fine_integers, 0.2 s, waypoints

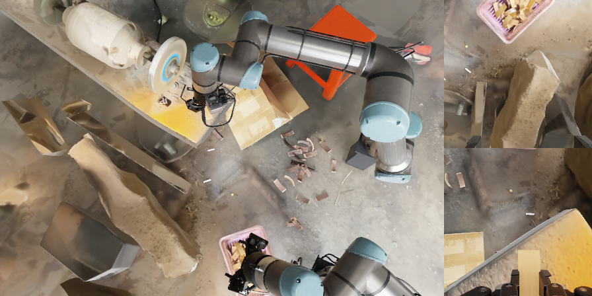R 650 -47 548, -1 8 -100, 70 71 5, 22. L 376 360 677, 44 0 -90, 0 100 0, 87. Camera 410 376 1716, 11 -26 -96, -92 -40 0
64981,-4715,54807,-11685,-28679,-1106,2162,37578,35973,67715,47,26852,-30,8739

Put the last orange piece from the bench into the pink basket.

59970,-1996,58807,-11735,-28614,-924,0,37578,35972,67717,47,26851,-30,8746
